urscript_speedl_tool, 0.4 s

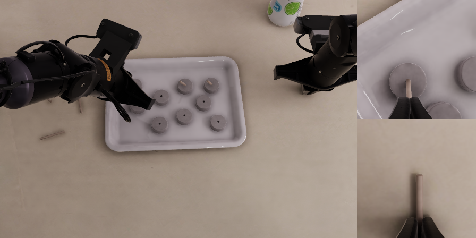R 269 683 390, 0 99 15, 100 0 -1, 2. L -80 643 368, 26 88 41, 85 0 -53, 2. Camera 696, 2 91 42, 100 -3 0

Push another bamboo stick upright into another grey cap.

speedl(in_tool([0.003, -0.001, -0.005, 0.00, 0.02, 0.00]), a=5) # right
rq_move(255) # right
speedl(in_tool([0.000, -0.001, 0.003, 0.00, 0.00, 0.00]), a=5) # left
rq_move(255) # left
